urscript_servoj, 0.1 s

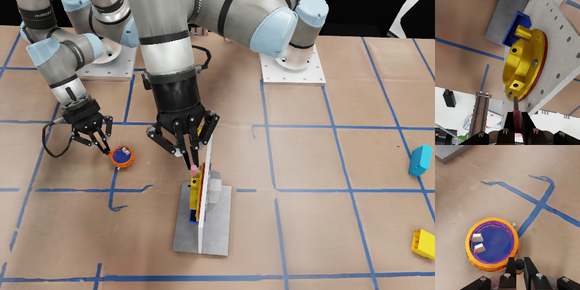R joints 64 -77 155 -188 -58 -55, 434 -280 46, 49 35 -80, 57 -82 -1, 11. L joints -120 -110 -81 -54 116 136, 620 -6 340, 54 18 -82, -33 94 -1, 10. Camera 850 11 814, -49 6 -87, 2 100 6
servoj([1.1115, -1.3520, 2.7072, -3.2818, -1.0081, -0.9599]) # right
rq_move(222) # right
servoj([-2.1009, -1.9262, -1.4112, -0.9355, 2.0249, 2.3708]) # left
rq_move(226) # left

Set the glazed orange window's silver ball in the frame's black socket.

servoj([1.1118, -1.4633, 2.6912, -3.1586, -1.0092, -0.8817]) # right
rq_move(255) # right
rq_move(255) # left
